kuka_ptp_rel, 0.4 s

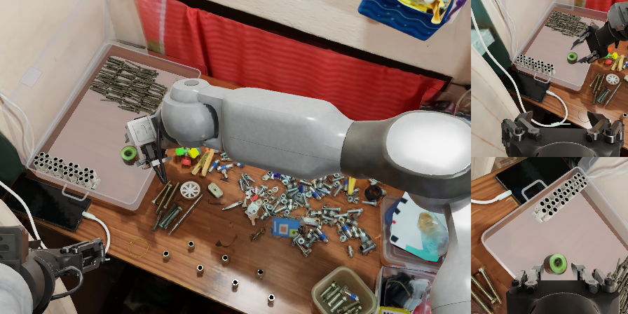R joints 31 79 -82 64 39 -22 -35, 654 135 38, 33 43 -84, 87 21 44, 47. L joints 97 21 -72 -135 -147 30 -59, 420 225 194, 57 -6 -82, -14 -99 -3, 89. Camera 125 22 914, 48 -9 -87, -19 -98 0

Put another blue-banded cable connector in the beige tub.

R: PTP_REL {A1 6.60, A2 -7.16, A3 0.76, A4 8.02, A5 0.72, A6 -1.73, A7 -3.63}
R: GRIP(19.7)
